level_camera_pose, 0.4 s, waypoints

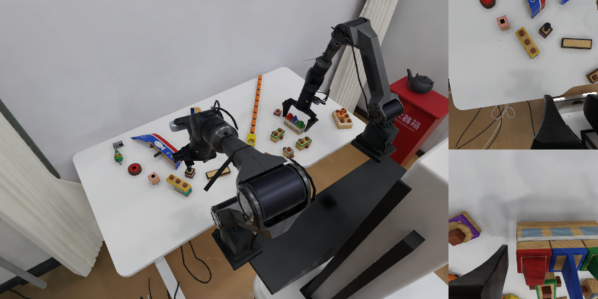R 318 890 908, -20 96 -18, 63 -2 -78, 121. L -81 635 493, -20 94 26, 90 7 42, 37. Camera 932, 0 77 64, 100 0 0
R580722477480596482563498422121 L480659373480594526590507542037

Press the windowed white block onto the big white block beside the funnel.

R579726477480597484563500423122 L480659373480595526590507542036
